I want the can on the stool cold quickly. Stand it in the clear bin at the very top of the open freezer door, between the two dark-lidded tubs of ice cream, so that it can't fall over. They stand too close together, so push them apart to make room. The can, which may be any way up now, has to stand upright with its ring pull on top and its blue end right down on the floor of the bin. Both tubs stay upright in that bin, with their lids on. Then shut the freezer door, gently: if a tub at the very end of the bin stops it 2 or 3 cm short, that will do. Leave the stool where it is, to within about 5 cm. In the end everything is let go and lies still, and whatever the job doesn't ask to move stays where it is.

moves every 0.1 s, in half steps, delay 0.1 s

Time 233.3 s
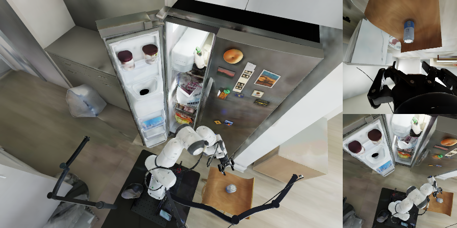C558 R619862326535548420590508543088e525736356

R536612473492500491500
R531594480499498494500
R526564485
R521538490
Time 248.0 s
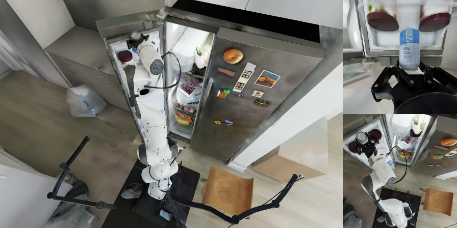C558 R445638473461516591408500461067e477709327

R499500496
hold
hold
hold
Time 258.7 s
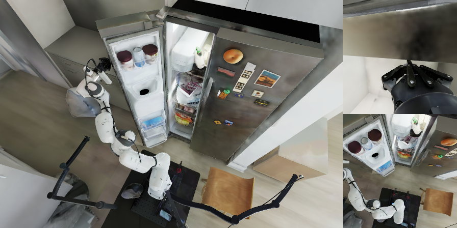C558 R388698504553478582512598519001e417745354

R526508475
R525508469496500501499
R524508463
R523510459496500501499
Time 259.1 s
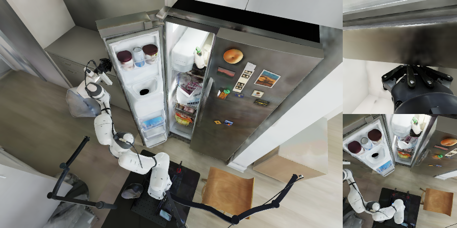C558 R391697500554477581512597519001e415744349

R526512453494502501499
R527514450494502501499
R538514442494506503499
R550512438496508503499
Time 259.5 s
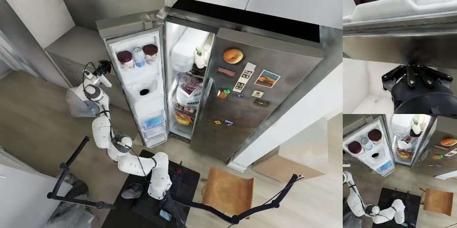C558 R390696494554477581513597519001e414741341

R561512432494510503499
R566510429494512503499
R573508423493512505499
R579506420491510506499
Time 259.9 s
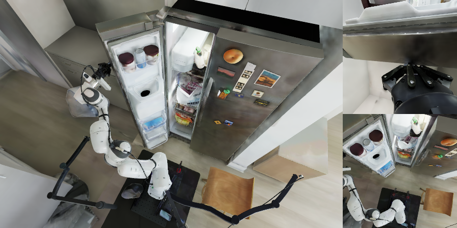C558 R392695487555477580513597519001e414739333

R585504419489510506499
R591506418487510508499
R595508419485510509499
R599512421483510507499
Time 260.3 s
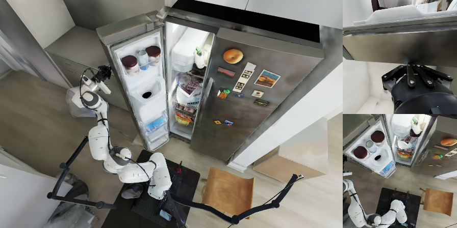C558 R396692475557480580510598518001e416735322

R604516422481510506499
R606518422480510504499
R610520423478510504499
R610522425478510504499
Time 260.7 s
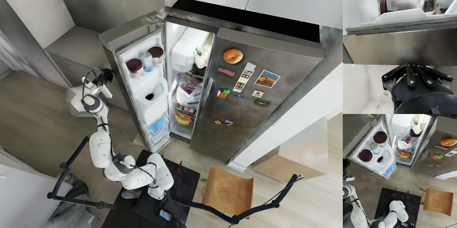C558 R404688463558486580505599514001e423729310

R614524426478510504499
R615524428478510504499
R617526430476510504499
R617528430476510504499
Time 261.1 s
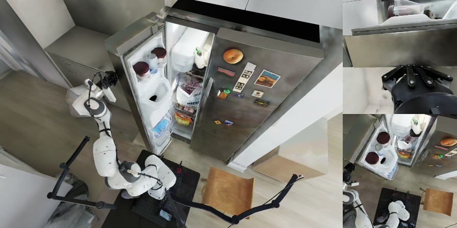C558 R417683449559493580500600508001e432725297

R624528432476510504499
R628526432476510504499
R634524435476512504499
R639524436478512502499
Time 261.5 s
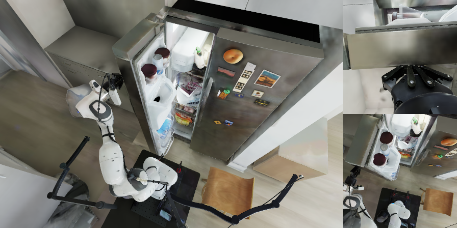C558 R428680441559501581495600502001e441724289

R643522439478514502499
R646524443478514502499
R649528450480512500499
R651532456481510497499
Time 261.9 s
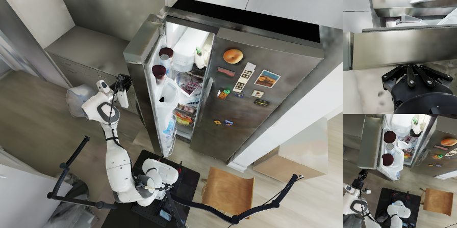C558 R443676432559509580490599496001e448724281

R652540464483506497499
R651546472487502494499
R651552480488498492499
R650556487488498492499
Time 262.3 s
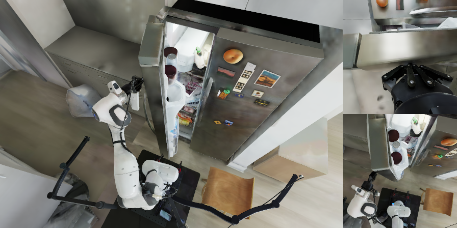C558 R460674425559512580488599494001e454726275

R648558497488496490499
R647558503488496490499
R645558512488496490499
R642558519488496490499
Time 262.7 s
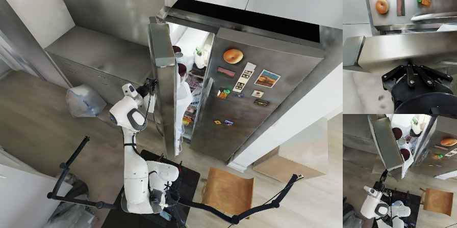C558 R479674422556512582488599494001e460729269

R638560530486496490499
R635562538486494490499
R629564549486494490499
R625564560486492490499
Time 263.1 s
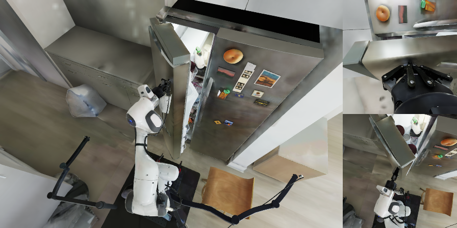C558 R498673421554511584488599495001e465729268

R617566574484492491499
R614566587484490491499
R606566598484490491499
R601564607484488491499
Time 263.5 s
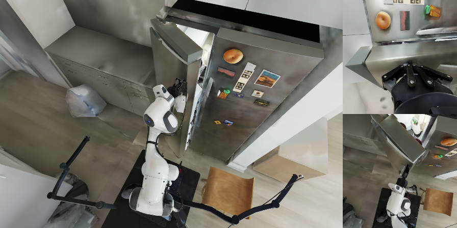C558 R516673423551510585489599496001e471727269

R592562613482488491499
R583560617482488491499
R566560618482490491499
R554558616484490491499
